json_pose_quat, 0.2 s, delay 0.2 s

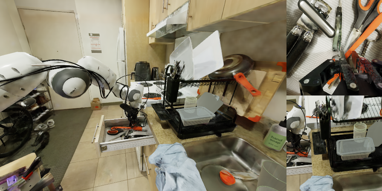R 688 41 -104, -23 4 -97, 17 99 0, 20. Camera 203 -505 432, 71 61 -35, 66 -75 1
{"arm": {"position": [0.688, 0.041, -0.104], "rotation": [0.117, -0.085, -0.989, -0.011], "gripper": 0.020}}

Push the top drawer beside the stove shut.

{"arm": {"position": [0.688, 0.041, -0.062], "rotation": [0.117, -0.083, -0.990, -0.011]}}
